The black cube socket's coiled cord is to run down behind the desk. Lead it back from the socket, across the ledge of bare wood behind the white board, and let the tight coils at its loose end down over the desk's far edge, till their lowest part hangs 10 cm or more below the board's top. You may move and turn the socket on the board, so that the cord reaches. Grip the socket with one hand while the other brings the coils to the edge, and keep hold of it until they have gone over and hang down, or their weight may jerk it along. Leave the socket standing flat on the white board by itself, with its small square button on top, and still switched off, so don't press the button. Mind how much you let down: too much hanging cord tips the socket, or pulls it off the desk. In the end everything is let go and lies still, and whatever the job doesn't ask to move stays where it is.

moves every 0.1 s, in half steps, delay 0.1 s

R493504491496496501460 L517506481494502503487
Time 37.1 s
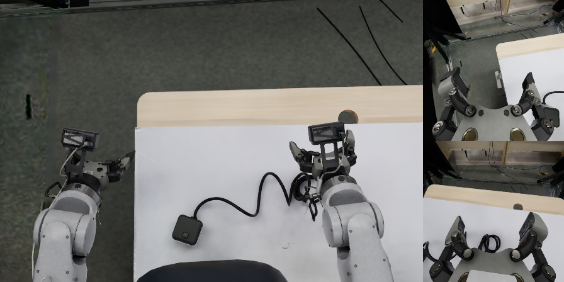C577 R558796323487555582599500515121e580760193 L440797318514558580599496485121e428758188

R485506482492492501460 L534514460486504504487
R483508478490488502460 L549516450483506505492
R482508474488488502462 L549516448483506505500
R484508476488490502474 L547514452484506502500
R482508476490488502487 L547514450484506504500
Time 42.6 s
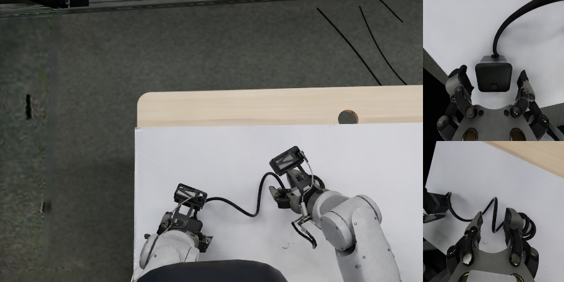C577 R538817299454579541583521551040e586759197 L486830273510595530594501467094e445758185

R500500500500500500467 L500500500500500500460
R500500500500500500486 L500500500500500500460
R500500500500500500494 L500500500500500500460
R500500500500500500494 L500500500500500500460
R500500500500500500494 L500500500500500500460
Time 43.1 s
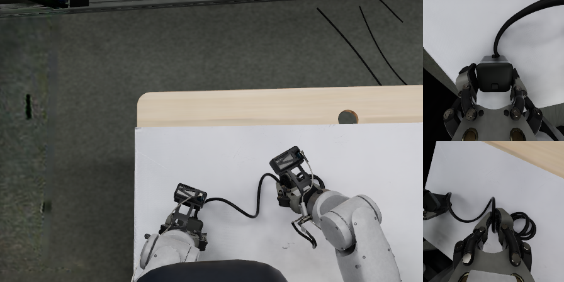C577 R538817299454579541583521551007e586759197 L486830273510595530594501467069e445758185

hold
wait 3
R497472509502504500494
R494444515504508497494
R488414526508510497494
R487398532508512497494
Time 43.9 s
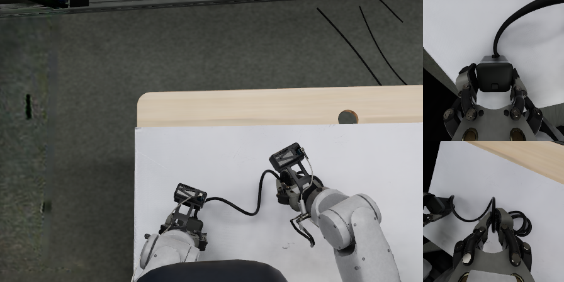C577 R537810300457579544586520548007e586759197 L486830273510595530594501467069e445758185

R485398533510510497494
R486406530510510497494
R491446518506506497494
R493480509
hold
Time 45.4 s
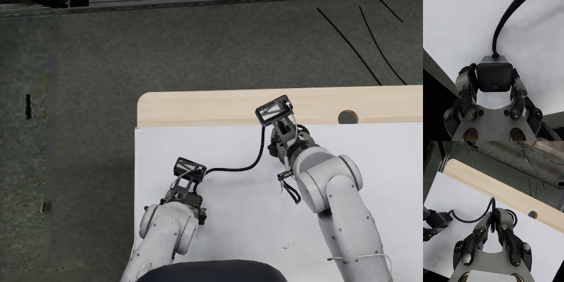C577 R535792326473576559589496546007e580760218 L485830289510595530594501466069e447759199

R501498575512496488494 L509502557e497498563
R499498549507498493494 L502502538
R499498549509498491494 L509502535500496502490
R499500563512496486494 L521502543500490500490
R499498573514496486494 L524502551500488500490
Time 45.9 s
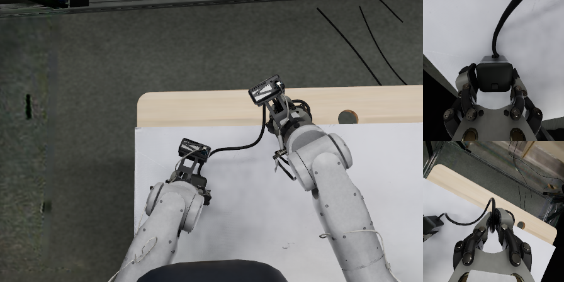C577 R535792341478572566586482548007e578758227 L488830300509595530595501468069e448759210

R499496549509498493494 L513502530498494500490e502492542
R500500500500500500494 L500500500500500500490
R500500500500500500494 L500500500500500500490
R501502504 L497512492
R503500506 L503502506
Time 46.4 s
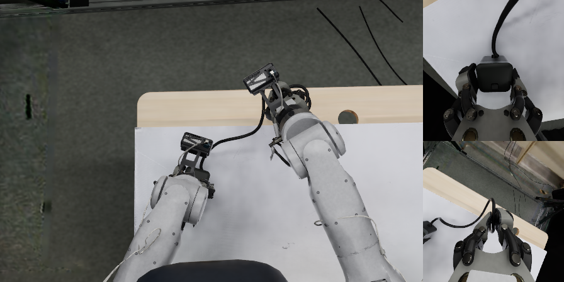C577 R535792348481570568585477548007e576756232 L490830303509595530596500471069e449758214

hold
hold
hold
hold
hold
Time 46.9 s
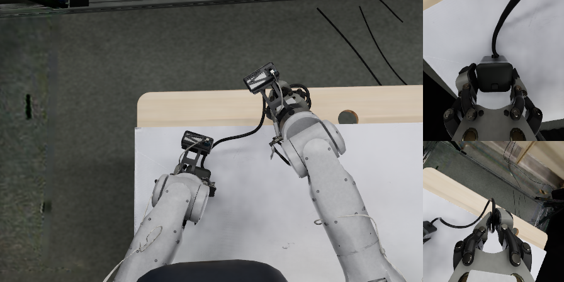C577 R535792348481570569585476548007e576756233 L490830303509595530596500472069e449758215

R501498532505498493494 L505494507500498500490
R501498561510498488494 L510488515500496500490
R499496545507498493494 L508490513
R499498545509498493494 L514494524500494500490
R501500562512498488494 L522498535500490502490e509486547
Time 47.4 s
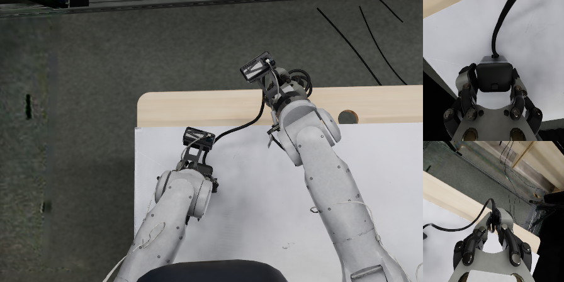C577 R535792357484567572582469548007e574754239 L492829306508595530597500474069e451757218

R502500564510498486494 L528492540502490502490e508482553
R500502567512498486494 L524494539500494502490
R501510571516496485494 L524500539500492500490
R501512559512498486494 L523498533500492500490
R503536534502498490494 L515500520
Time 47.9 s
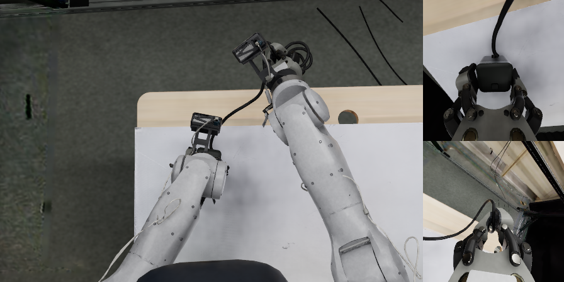C577 R535794373489560580576453545007e568748249 L497829315505595531599501483069e455753228

R499556520499498494494 L510502513500498500490e496488527
R502562510495500497494 L507502509e491492524
R500564498493498497494 L499502508
R499560494 L499502504
R502556490495500497494
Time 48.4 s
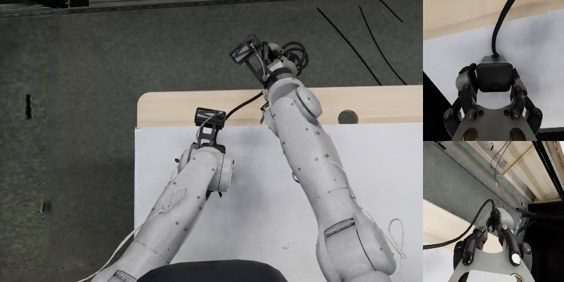C577 R535808377490561579573450548007e561743256 L499830317504595531599501485069e456750233

R500538490
R499528492496500499494 L500500502e486498512
R500526490 Le484498513
R500524490 L497500505
R501522492498500498494
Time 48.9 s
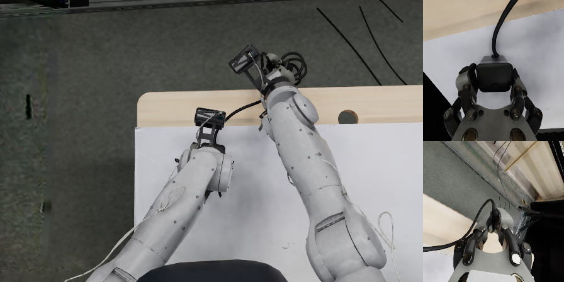C577 R535817375491563577572451549007e557741258 L499830318504595531599501485069e454750235

R501520492
R501512496498502500494
R501514494
R501514494498500500494 Le486498512
R499512494 L498502500e486498512
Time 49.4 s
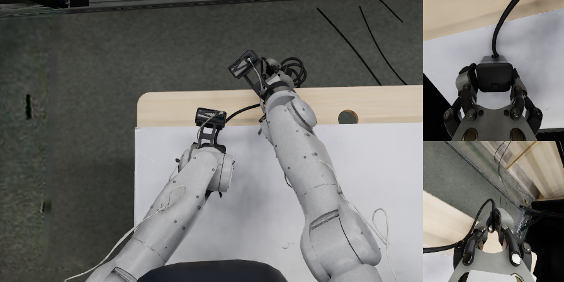C577 R535821373491564576572451550007e554739259 L500830317504595530599500485069e454750235

R500508498 L496502503
R500504498 L500502498
hold
R502502498
R505508495
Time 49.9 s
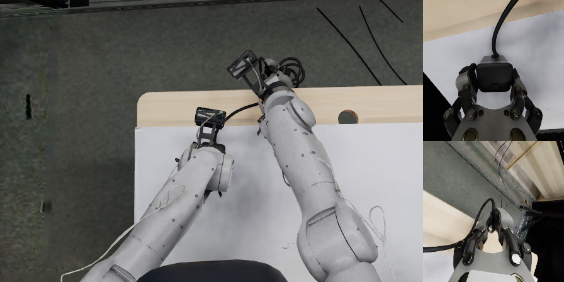C577 R534821373491564576572452550007e553738260 L499830318504595531599501485069e452749236

R505506495
R504504497
Re496496503
R502500498498502498540
R496494501498500500540
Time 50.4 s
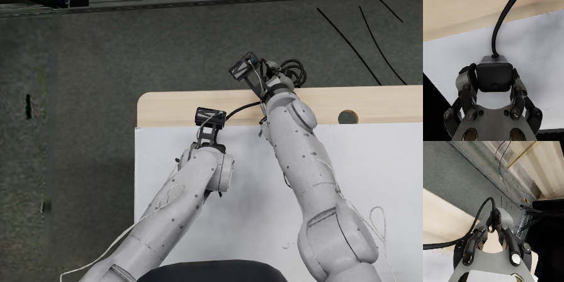C577 R535822372491565575572452550011e553738259 L499830318504595531599501485069e452749236

R498494500500500502540
R506496499500500500540
R506486499499506504540
R506476501496512511539
R507462503495516517523
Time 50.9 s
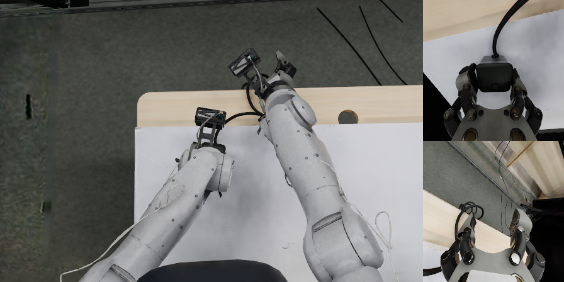C577 R535819373492566575574454549083e556741257 L499830318504595531599501485069e452749236

R509452505495520517510
R509450505495520519500
R507452505495520519500
R509458505495518517500
R505460503496516515500
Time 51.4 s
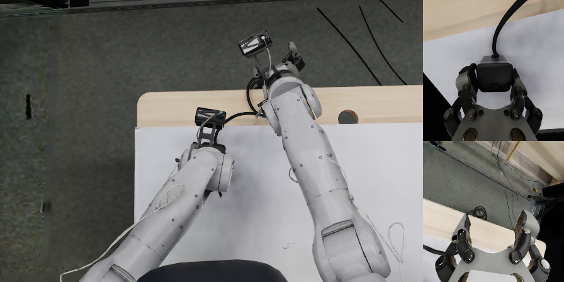C577 R537807374494570572587469537099e560744255 L499830318504595531599501485069e452749236

R504478501499508508500
R502494500
R504506497
R502504500
hold
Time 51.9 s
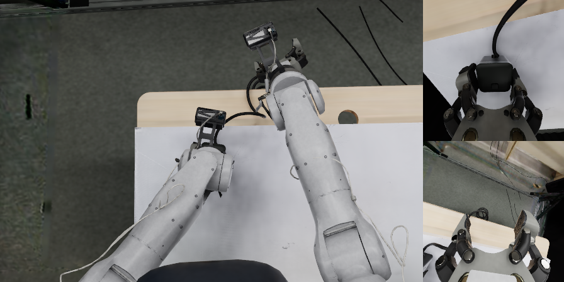C577 R538804374495570571590473533099e560744254 L499830318504595531599501485069e452749236

hold
R510486500499506504500 L500498500500498500540
R520472501500512510500 L500496498500498500540
R535458503500518514500 L501470492500500500534
R542454500500522516500 L500440490502500500514
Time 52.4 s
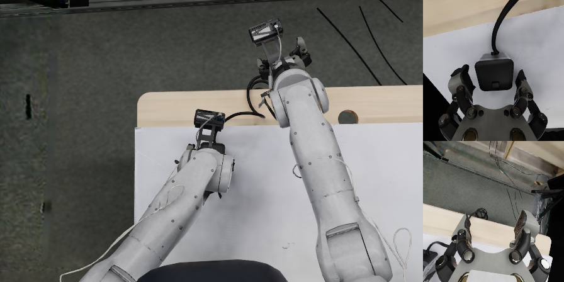C577 R540800374495570571593478528099e561745254 L499830316503596529599501486099e451750236

R539456502500520514500 L503424493
R531466501500514512500 L503428493
R522474501502510510500 L503438495e470502505
R518480499501508506500 L504450497e475498510
R516486498499508504500 L501458504
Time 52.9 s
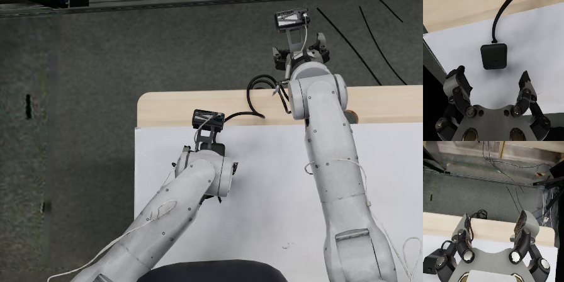C577 R548790374497570572598489515099e564746252 L498816312503596529599501486107e445752234

R514488500499506504500 L503462506
R510490500501504504500 L503466506
R508490501501504504500 L503470506
R508494499 L503474506
R508494499500504502500 L503476506
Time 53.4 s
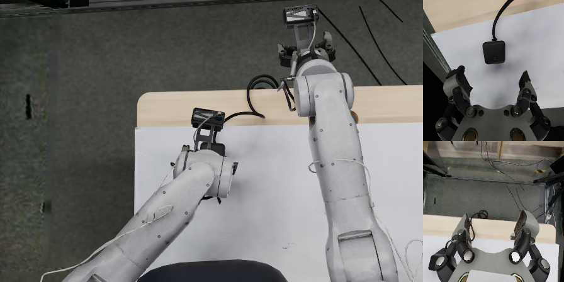C577 R550787374498570572599492511099e565746252 L498809311503596529599501486107e442752234

R508494499 L503476506e486494514
R506496499500504502500 L503476506e484492515
R506498499 L501480508
L505486507
L503490508
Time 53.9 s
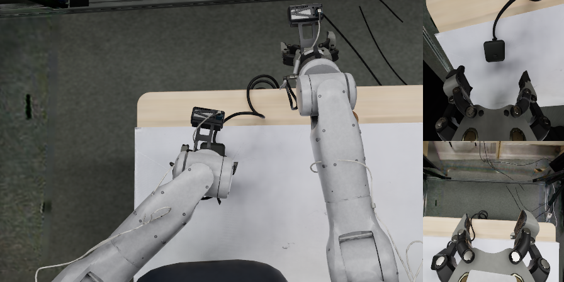C577 R551786374499569572599494508099e565746252 L498806310503595530599501486107e440751236

L503490506
L503490506
L505490507
L503494506
L502496502
hold
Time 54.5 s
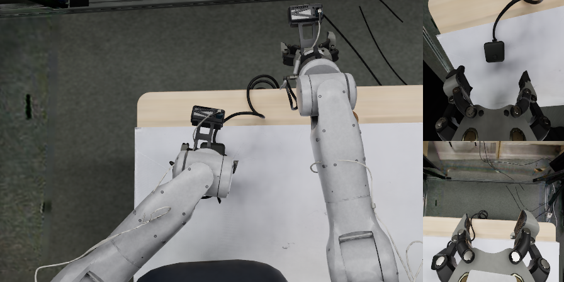C577 R551786374499569572599494508099e565746252 L498805311503595530599501486107e440751236

hold
hold
hold
hold
hold
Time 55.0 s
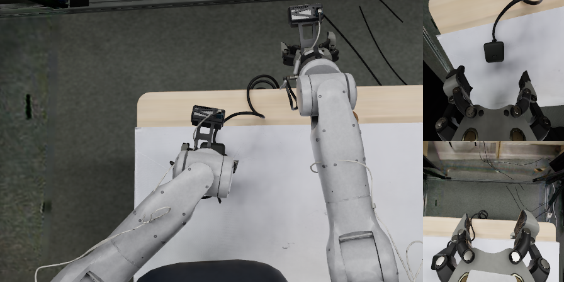C577 R551786374499570572599494508099e565746252 L498805311503595531599501486107e440751236

hold
hold
hold
hold
hold
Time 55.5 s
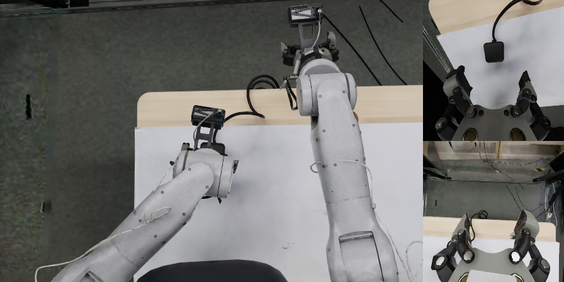C577 R551786374499570572599494508099e565746252 L498805311504595531599501486107e440751236

hold
hold
hold
hold
hold
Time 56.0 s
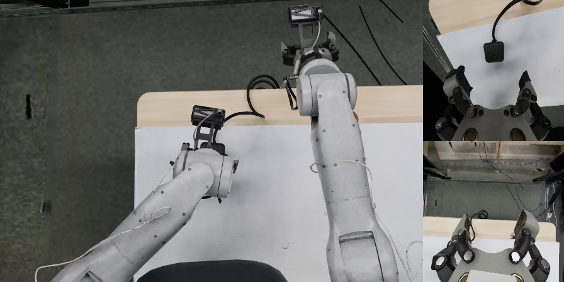C577 R551786374499570572599494508099e565746252 L498805311504595531599501486107e440751236

done
